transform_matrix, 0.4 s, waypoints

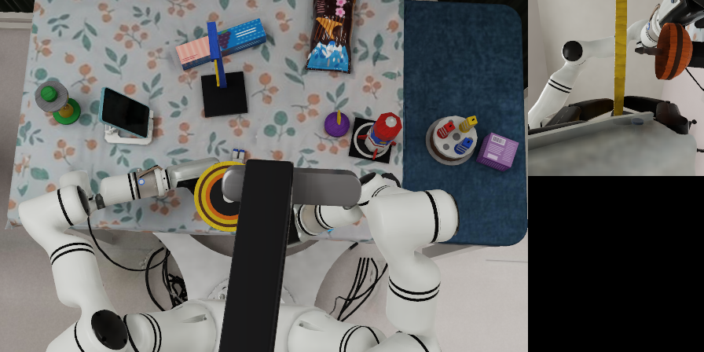R 230 35 207, -1 100 9, 5 9 -99, 6, tips -4 87 126, -2 118 132, -12 91 82, -30 90 78, -49 95 76. L 276 64 111, -70 -71 0, 71 -70 0, 19, tips 15 76 132, 18 119 138, 22 87 83, 39 88 76, 57 95 71. Camera 70 -19 1449, 20 1 -98, 5 -100 0
right matrix: 0.999 0.049 -0.012 0.230 0.008 0.089 0.996 0.035 0.050 -0.995 0.088 0.207; gripper: 0.006; thumb: -0.004 0.087 0.126; index: -0.002 0.118 0.132; middle: -0.012 0.091 0.082; ring: -0.030 0.090 0.078; little: -0.049 0.095 0.076
left matrix: 0.000 0.713 -0.701 0.276 0.002 -0.701 -0.713 0.064 -1.000 -0.002 -0.001 0.111; gripper: 0.019; thumb: 0.015 0.076 0.132; index: 0.018 0.119 0.138; middle: 0.022 0.087 0.083; ring: 0.039 0.088 0.076; little: 0.057 0.095 0.071

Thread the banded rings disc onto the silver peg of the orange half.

right matrix: 0.999 0.046 -0.006 0.231 0.002 0.091 0.996 0.036 0.046 -0.995 0.090 0.207; gripper: 0.000
left matrix: 0.000 0.713 -0.702 0.276 0.003 -0.702 -0.713 0.064 -1.000 -0.002 -0.002 0.111; gripper: 0.000; thumb: 0.015 0.075 0.132
